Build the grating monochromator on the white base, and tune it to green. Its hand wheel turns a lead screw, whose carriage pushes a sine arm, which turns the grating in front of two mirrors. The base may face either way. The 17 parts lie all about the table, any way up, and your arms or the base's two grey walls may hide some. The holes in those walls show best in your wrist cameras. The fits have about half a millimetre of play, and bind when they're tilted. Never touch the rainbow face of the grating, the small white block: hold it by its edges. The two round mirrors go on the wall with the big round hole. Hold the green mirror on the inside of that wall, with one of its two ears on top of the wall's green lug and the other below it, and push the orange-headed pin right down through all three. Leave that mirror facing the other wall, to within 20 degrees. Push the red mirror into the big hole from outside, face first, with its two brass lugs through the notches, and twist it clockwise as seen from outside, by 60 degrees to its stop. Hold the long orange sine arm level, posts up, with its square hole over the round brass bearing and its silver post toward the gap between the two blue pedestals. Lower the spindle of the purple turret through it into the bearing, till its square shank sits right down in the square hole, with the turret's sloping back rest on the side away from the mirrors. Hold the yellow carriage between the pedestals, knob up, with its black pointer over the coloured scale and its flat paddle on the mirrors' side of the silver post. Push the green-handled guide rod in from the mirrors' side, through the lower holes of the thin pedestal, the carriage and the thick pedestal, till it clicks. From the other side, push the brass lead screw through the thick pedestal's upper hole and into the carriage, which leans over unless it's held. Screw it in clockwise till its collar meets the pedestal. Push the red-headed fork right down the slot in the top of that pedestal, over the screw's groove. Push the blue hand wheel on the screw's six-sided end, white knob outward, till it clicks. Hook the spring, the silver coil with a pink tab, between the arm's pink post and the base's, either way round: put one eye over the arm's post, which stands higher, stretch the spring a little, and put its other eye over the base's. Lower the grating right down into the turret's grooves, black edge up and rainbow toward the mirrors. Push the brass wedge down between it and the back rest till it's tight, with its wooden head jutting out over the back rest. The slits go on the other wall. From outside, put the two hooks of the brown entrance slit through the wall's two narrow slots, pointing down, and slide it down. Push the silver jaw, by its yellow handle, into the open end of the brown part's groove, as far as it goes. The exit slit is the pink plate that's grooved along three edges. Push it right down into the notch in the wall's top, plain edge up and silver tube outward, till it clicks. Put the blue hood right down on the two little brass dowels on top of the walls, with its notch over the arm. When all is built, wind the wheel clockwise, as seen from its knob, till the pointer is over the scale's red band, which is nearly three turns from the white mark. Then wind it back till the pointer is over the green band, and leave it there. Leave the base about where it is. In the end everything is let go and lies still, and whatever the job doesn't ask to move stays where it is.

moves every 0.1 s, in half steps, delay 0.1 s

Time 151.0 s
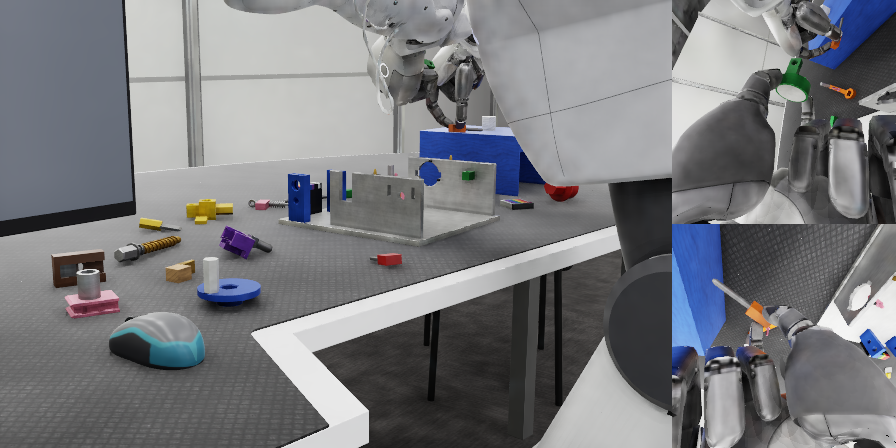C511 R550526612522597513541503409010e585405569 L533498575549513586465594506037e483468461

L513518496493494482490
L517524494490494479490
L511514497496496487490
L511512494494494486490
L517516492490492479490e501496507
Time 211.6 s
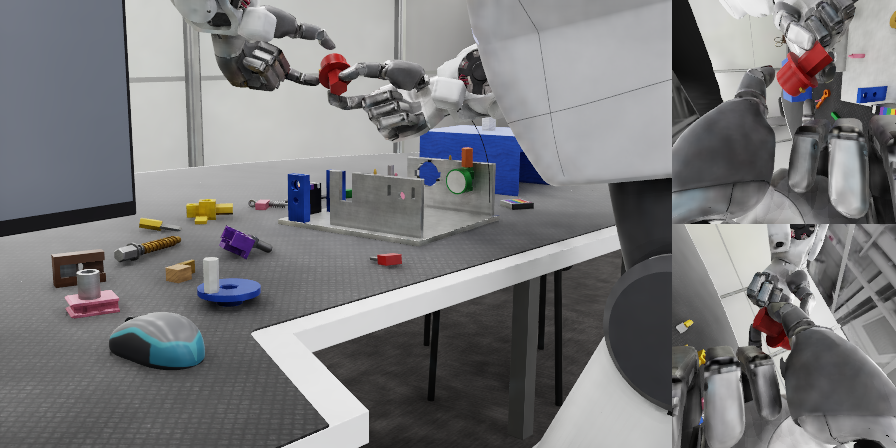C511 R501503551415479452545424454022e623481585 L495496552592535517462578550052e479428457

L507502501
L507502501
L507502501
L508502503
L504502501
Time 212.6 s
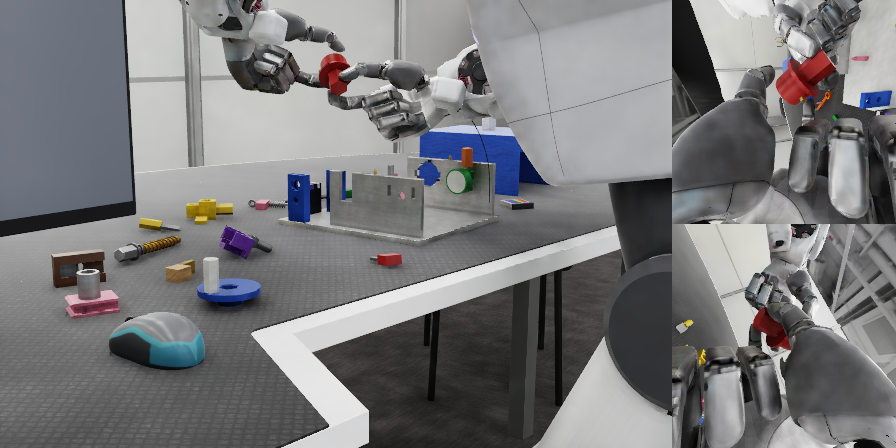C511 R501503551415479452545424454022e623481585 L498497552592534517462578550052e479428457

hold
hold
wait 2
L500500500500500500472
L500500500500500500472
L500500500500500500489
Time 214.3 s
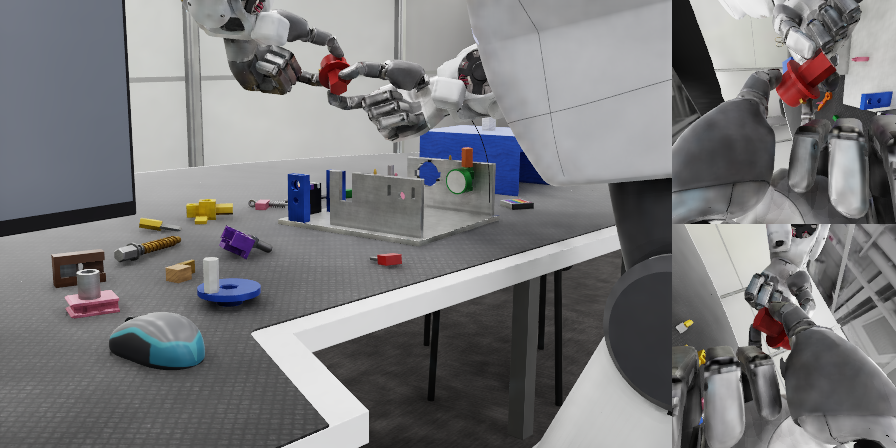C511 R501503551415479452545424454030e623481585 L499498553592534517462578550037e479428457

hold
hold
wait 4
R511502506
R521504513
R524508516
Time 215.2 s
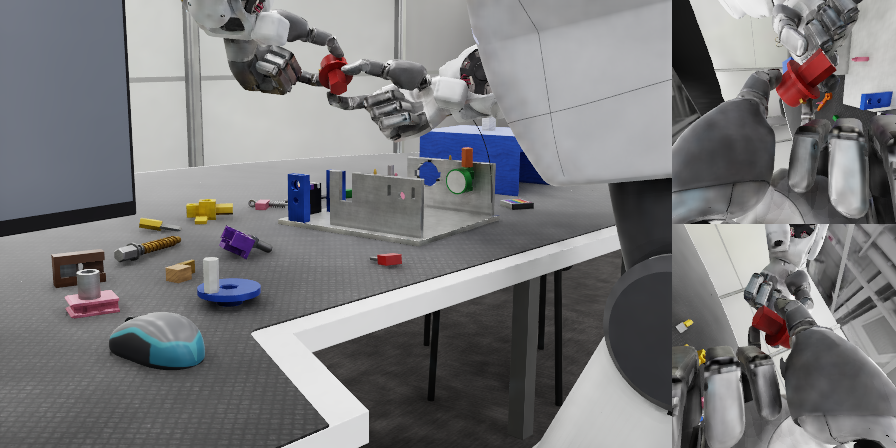C511 R503503552415478452545424454036e624481585 L499498552592534517462578550037e479428457

R516506510
R517504509496500499500
R524504510492500497500
R527508513490500499500
R518506510493500499500e525504494
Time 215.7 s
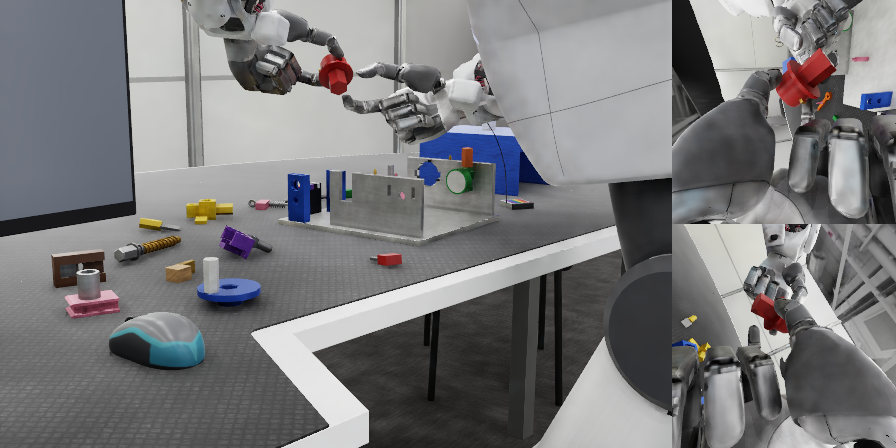C511 R508505555415477453545422457036e630479586 L499498552592534517462578550037e479428457

R511504503480498497500e521508493
R510504496467496496500
R510502493465496496500 L500498497497494486490
R510502493465496496500 L497494494494488472490
R510502493465496496500 L494496491494486466490
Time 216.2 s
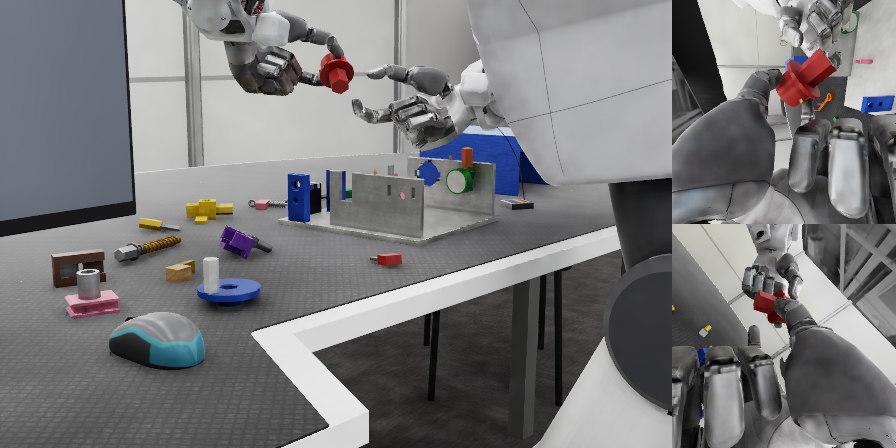C511 R511507555415468457543413479036e635480584 L499497552594527520466581547037e479430457

R507502493463496494500 L494500491494486466490
R507502493463494494500 L497504492492486466490
R509502492465494496500 L497502492493486465490
R509504494465496496500 L496502490494486466490
R509504494465496496500 L494504491494486466490
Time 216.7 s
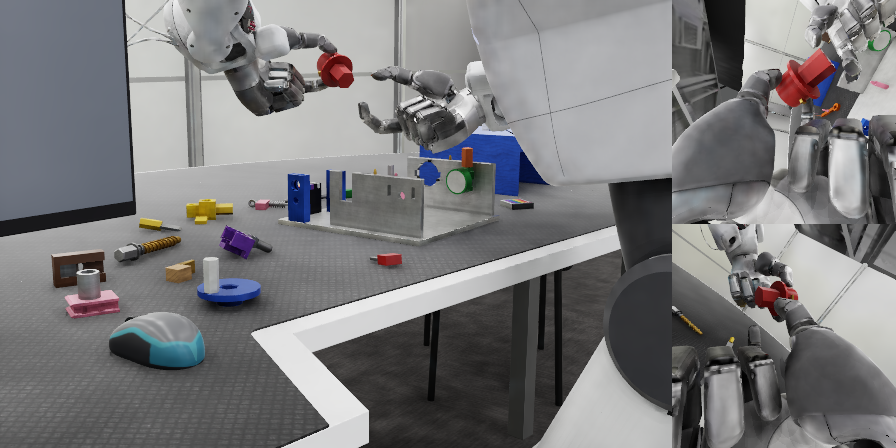C511 R513509553415459466540409512036e638481583 L497497550595498532489591539037e477436454

R509502492465496496500 L496504493493486465490
R509502492463496494500 L497502492493486465490
R507500493463496494500 L497502492493484465490
R504500493465496496500 L496502490493484465490
R499498493479498499500 L497502492496490476490
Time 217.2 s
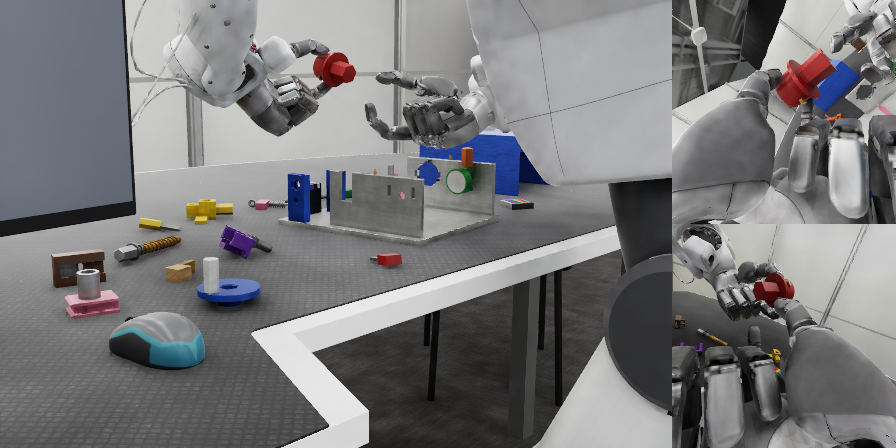C511 R515510551414453478535417543036e639482582 L496497548584471546514593533037e477441452

R493496496493498499500 L499502496499496487490
R492494497 L499500499499496490490
R492494497497500500500 L499500499497496492490
R492496497 L499500499499496493490
R493496499 L499502499499498493490
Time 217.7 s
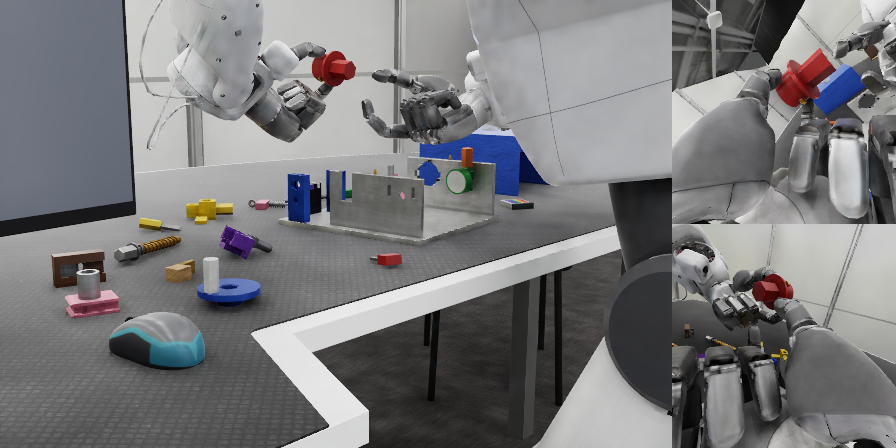C511 R513510549414452481534420550036e638483582 L495498548577462551524592532037e476443450

R493496499497500500500 L499502499499498493490
R493496499 L500500497499498493490
R494496497 L500500497499496493490
R497498497
L499502499500498494490
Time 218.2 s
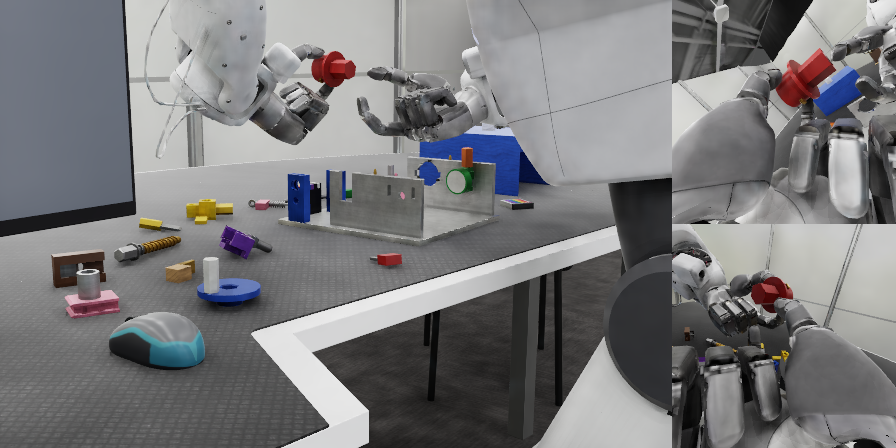C511 R512509549414452482534421551036e637484582 L495498547574458553529590532037e476444450

L499504499499496490490
L500506497499496490490
L500508497499496490490
L497506497497496489490
L497506497497496489490
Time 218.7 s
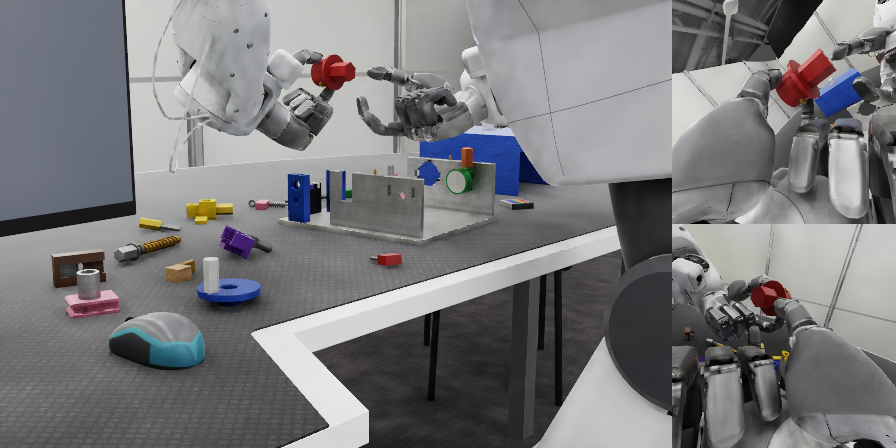C511 R512509549414452482534421551036e637484582 L495500547568453556535588531037e476446449

L499504499500496494490
hold
hold
hold
hold
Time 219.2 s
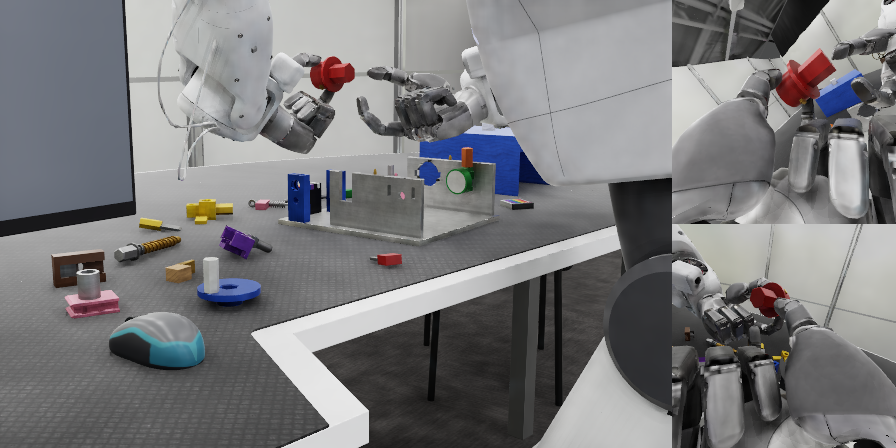C511 R512509549414452482534421551036e637484582 L495500546566451557538587532037e476447449

R492496500499500499500
R484494499
R484492496
R487494496499498499500
R487494499
R490494499
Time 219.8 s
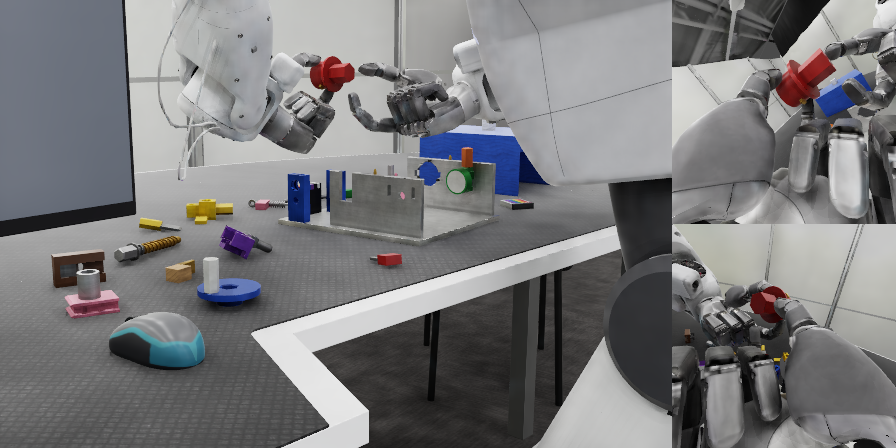C511 R508507548414453482533421552036e634485582 L495500546565451557537587532037e476447449

R492494497
R490496499
R490496499
R493496499
R496498499499500499500
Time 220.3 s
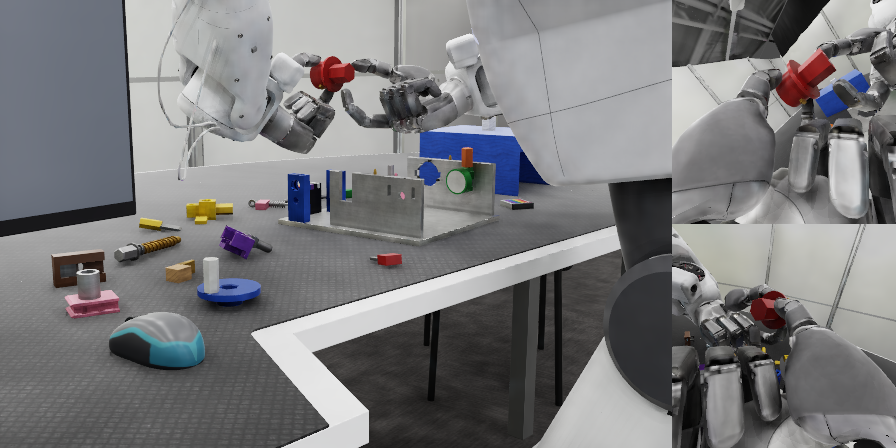C511 R506506548414453481532421552036e632485582 L495500546565451557537587532037e476447449

R494498500
R493496499
R493496499
R493496499
R496498499
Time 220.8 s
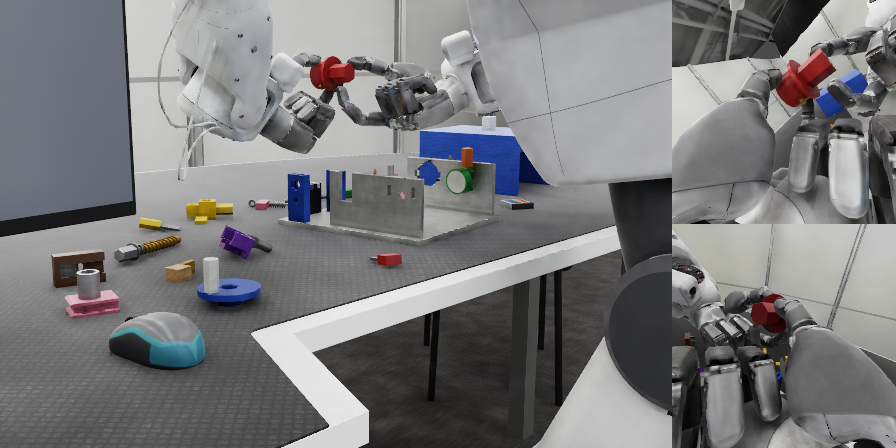C511 R504505547414453482532421552036e631486582 L495500546565451557537587532037e476447449

R496498499
R494496500
R494496500
R494498500
R494498500
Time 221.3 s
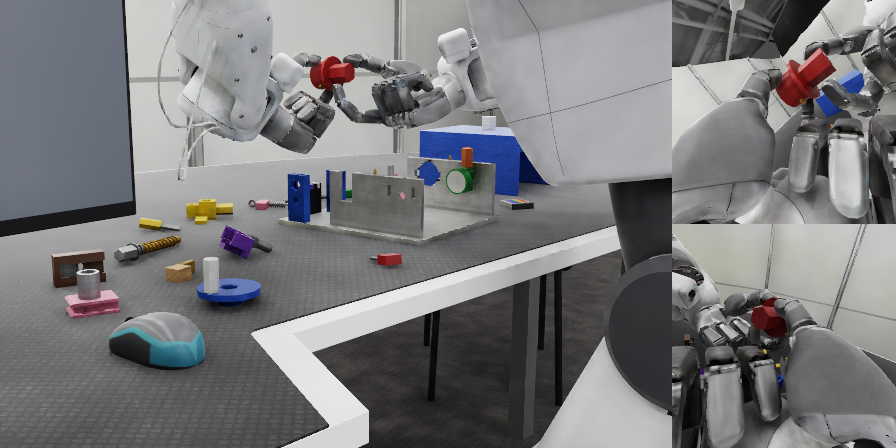C511 R503504547414453482532421552036e630486582 L495500546565451557537587532037e476447449

hold
hold
hold
hold
R500500500500500500472
R500500500500500500472
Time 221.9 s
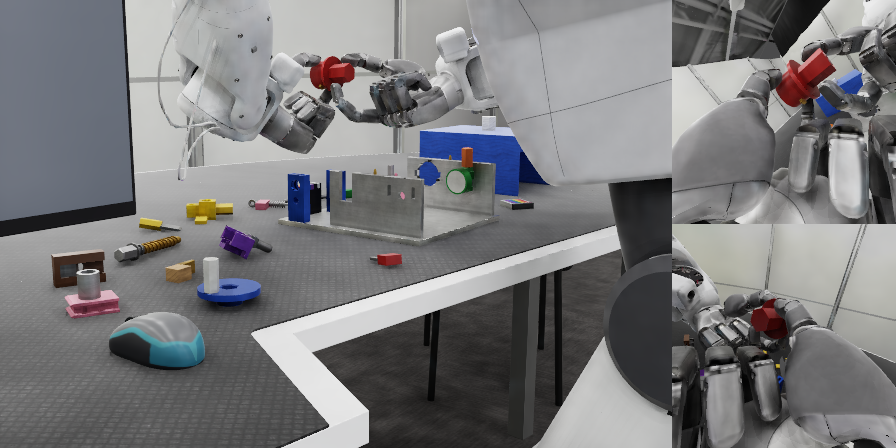C511 R502504547414453482532421552029e629486582 L495500546566451557537587532037e476447449

R500500500500500500490
R500500500500500500491
R500500500500500500491
hold
hold
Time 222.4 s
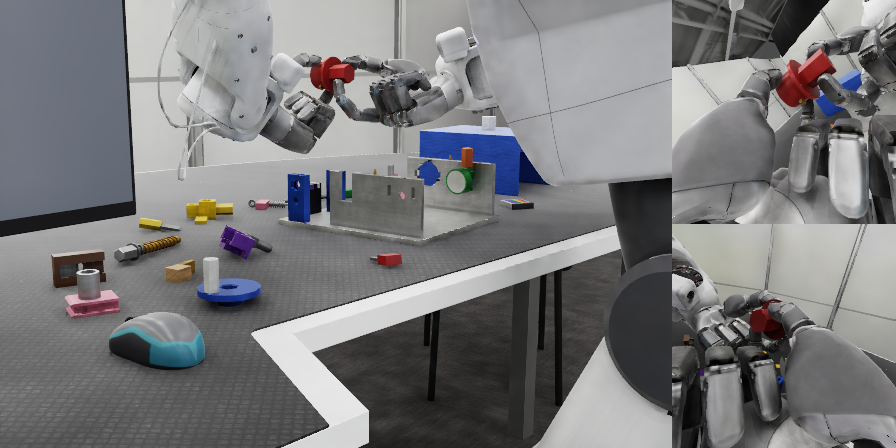C511 R502504547414453482532421552022e629486582 L495500546566451557537587532037e476447449

hold
hold
L500500500500500500520
L500500500500500500520
L500500500500500500512
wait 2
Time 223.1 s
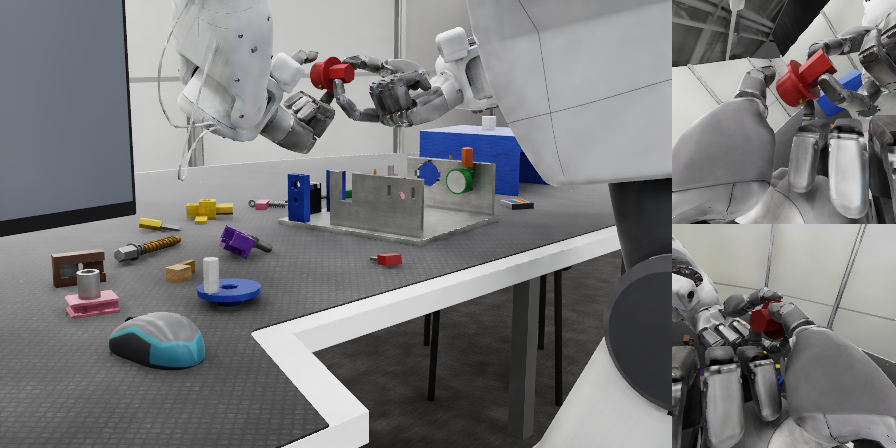C511 R502504547414453482532421552022e629486582 L495500546565451558537587532050e476447449

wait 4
L496504496
L492508491
L490510490
L490508490
L492508491
L493508493
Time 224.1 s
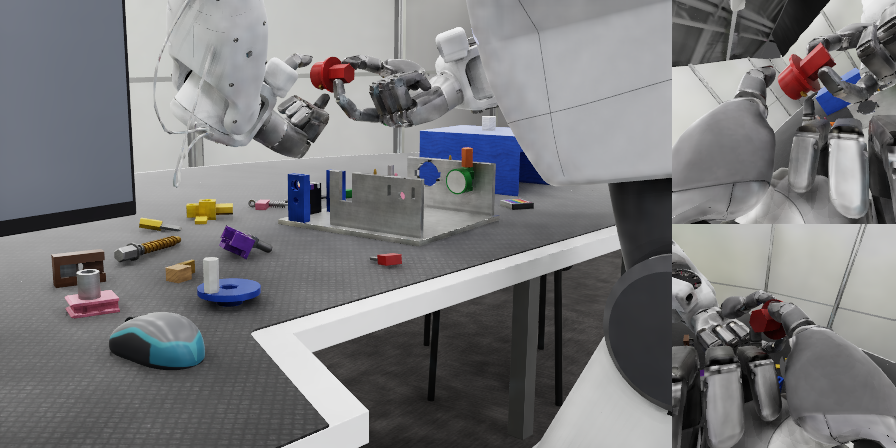C511 R502504547414453482532421552022e629486582 L492502544565451558537587532050e476448448

L494506494
L494506494
L494506494e500512489
L496506493e500514486
L494506494
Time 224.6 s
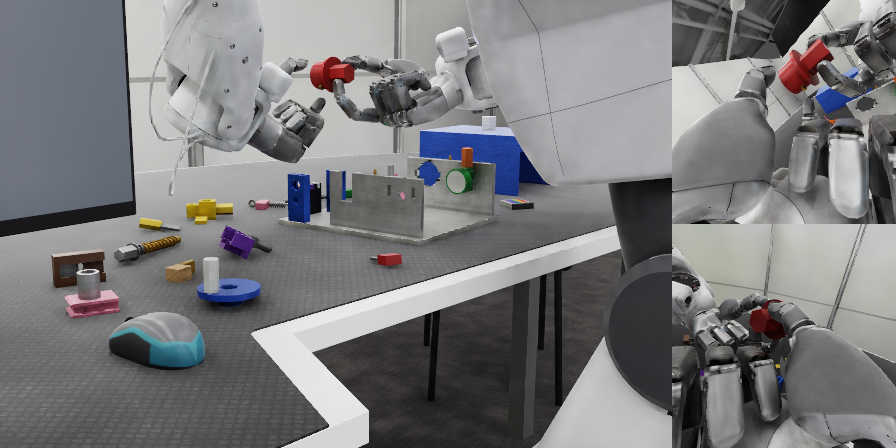C511 R502504547414453482532421552022e629486582 L491503543566451557538587532050e476449447

L496504496
L496504496
L494506494
L494506494
L496506496
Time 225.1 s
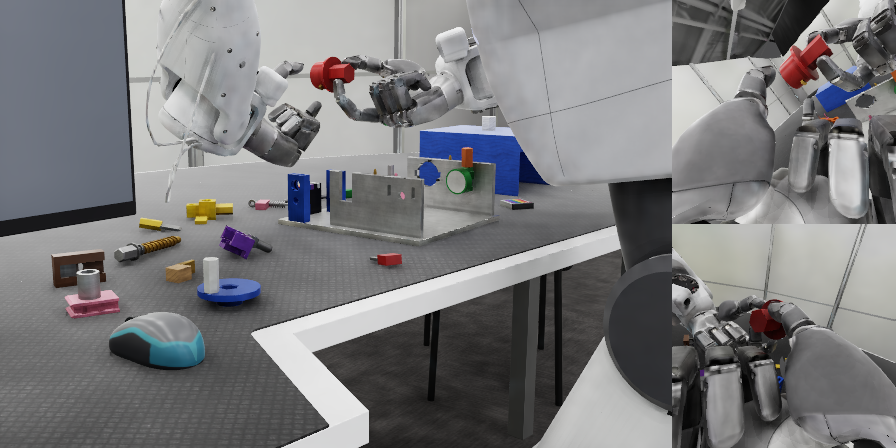C511 R502504547414453482532421552022e629486582 L489504542565451557537587532050e477450446

L496504496
L494504494
L496504496
Le500510492
Le500508492
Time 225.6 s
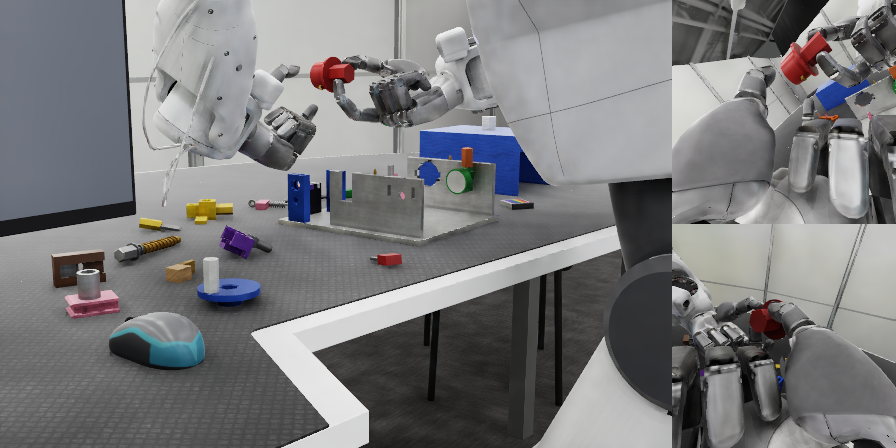C511 R502504547414453482532421552022e629486582 L488505541566451557537587532050e477451446

hold
hold
hold
hold
R501498501e500500500
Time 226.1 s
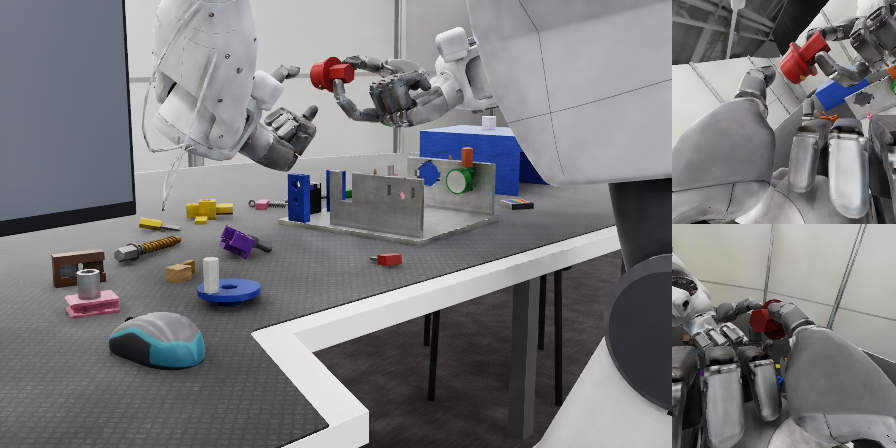C511 R502504547414453482532421552022e629486582 L488506541565451557538587532050e477452445

R501496504504500501490e503498500
R503494511508502506490e506498500
R504490518514502509490e508498500
R506484525518504510490e513498501
R507482527521504513490e514496500
R510480530524504516490e517496500
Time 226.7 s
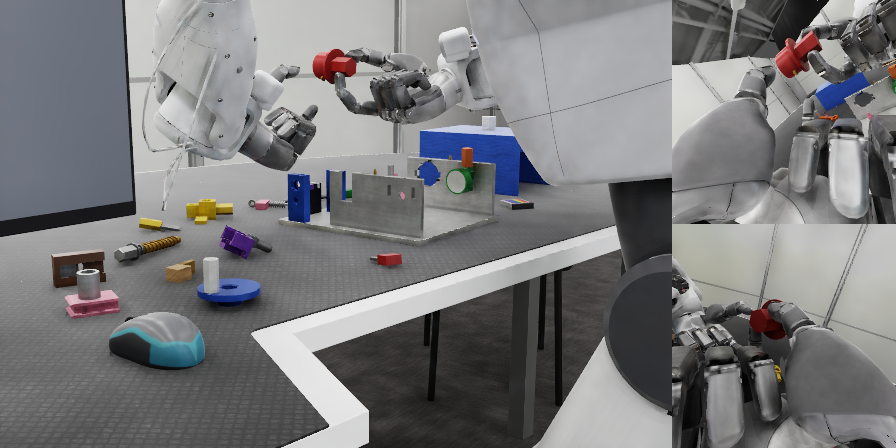C511 R503500551417450478538418542022e631485582 L488505541565451557537587532050e477452445

R513478533530504516490e520494500
R515476533534504517490e523492500
R518476533537502517490e524492499
R521478533540502517490e525492500
R524480530542502517490e527490499
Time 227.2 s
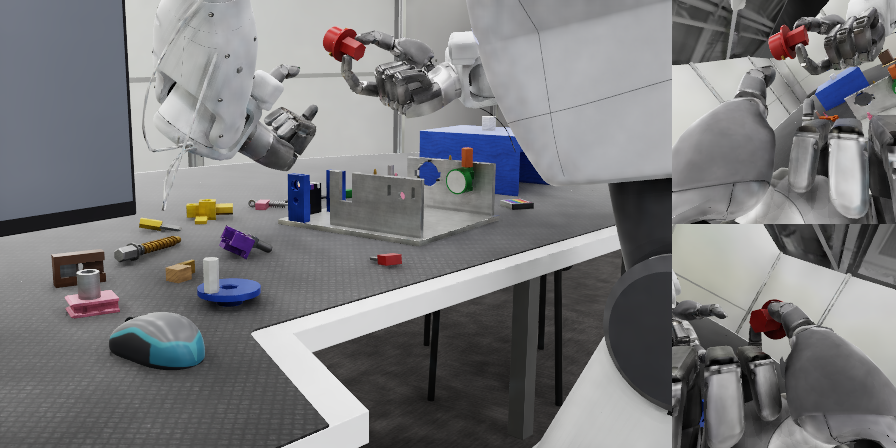C511 R507493560424446463553416514022e637484582 L488505541565451557537587532050e477452445

R525480528545502517490e528488500
R528484526548500514490e528486500
R531490523549498513490e530486499
R531496520552496510490e530486499
R532500518554496509490e530484499
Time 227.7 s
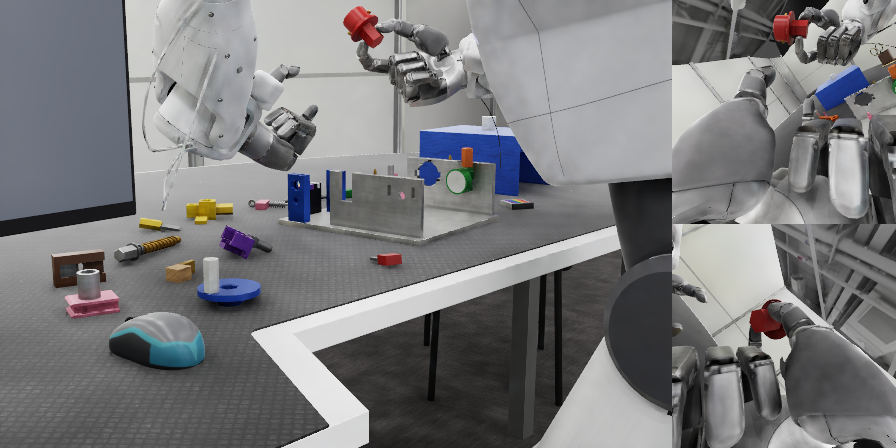C511 R514487567432458440564426479022e644480582 L488505541565451557537587532050e477452445

R532506518555494507490e528482497
R534512520555494504490e527482499
R535520521557494500490e528480497
R535524521557492497490e527480499
R537530523555492496490e524478499
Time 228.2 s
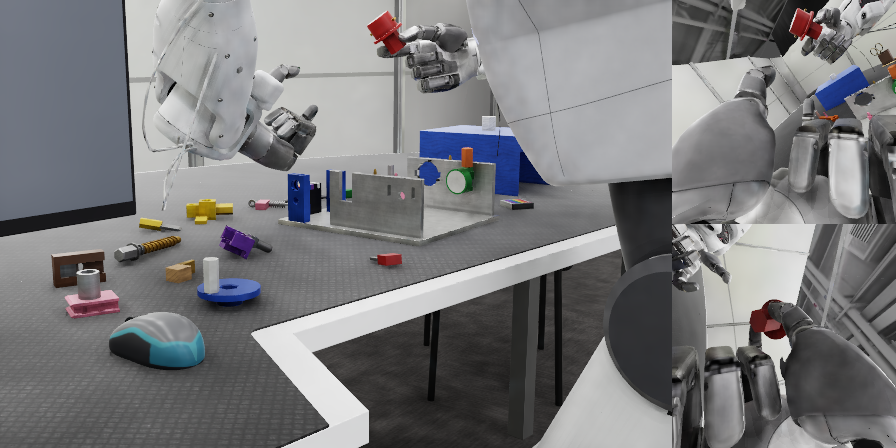C511 R523488570437492422569449449022e651476581 L488505541565451557537587532050e477452445

R537534526555492493490e524478499
R537536531554490492490e523480497
R538538535551490489490e520480497
R538536538550492487490e520478497
R538536541548494486490e520478497
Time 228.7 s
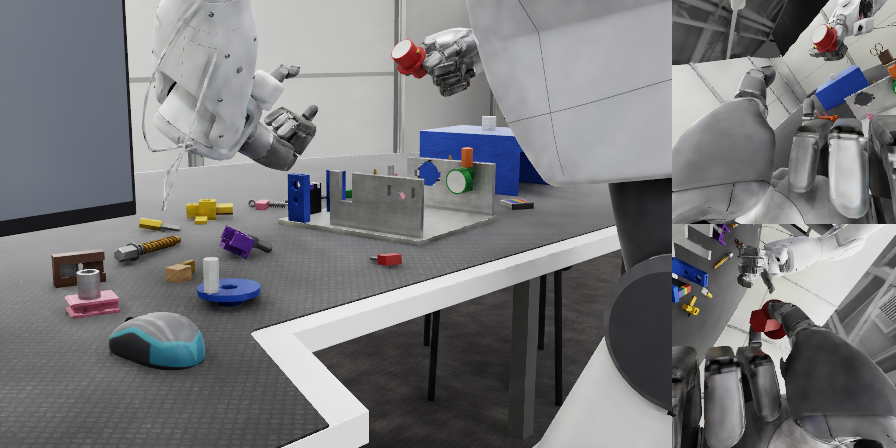C511 R533497576446537425572474435022e657470580 L488505541565451557537587532050e477452445

R538534544545494486490e517480497
R537530545542494486490e514480497
R535526544538494485490e513482499
R534524543535494485490e510484499
R531520543531496486490e510484499
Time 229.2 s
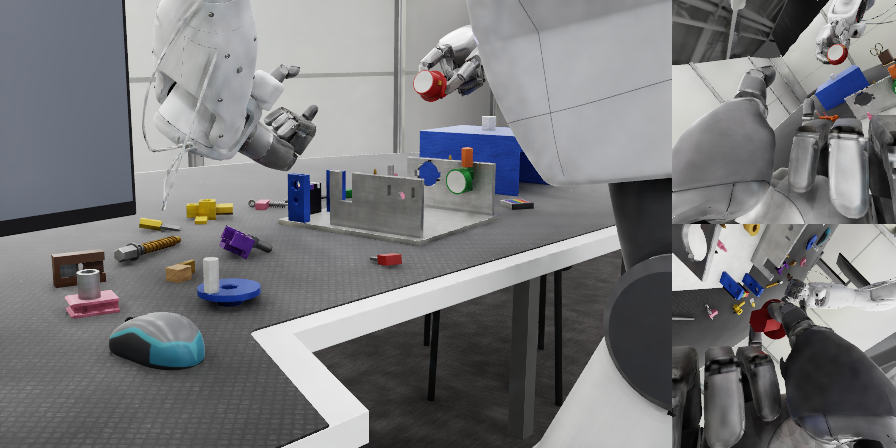C511 R542505586457571444573491433022e661465580 L488505541565451557537587532050e477452445

R527514538527498487490e508486497
R524512533523498492490e507488499
R520510526518498493490e507490499
R514504520513498493490e503494500
R508502511507498496490e500498500
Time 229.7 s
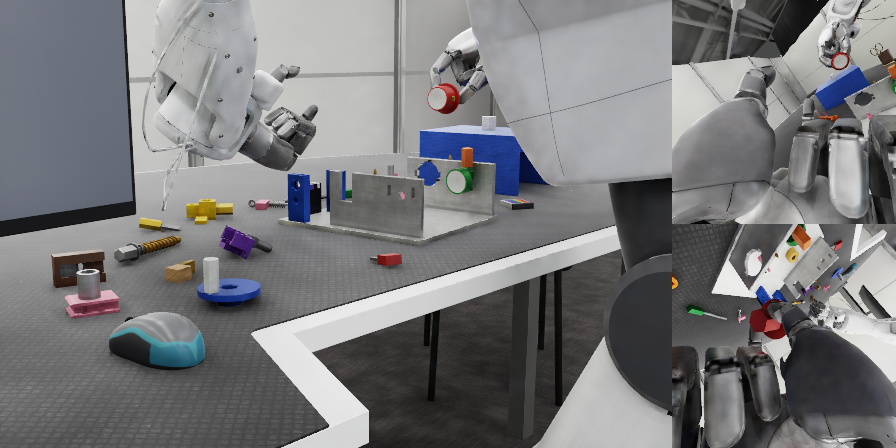C511 R548509594466585460575498433022e663462579 L488505541565451557537587532050e477452445

R503500506e500498500
hold
hold
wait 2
R496536504499502501490e492520500
R487618501499504501490e475562497
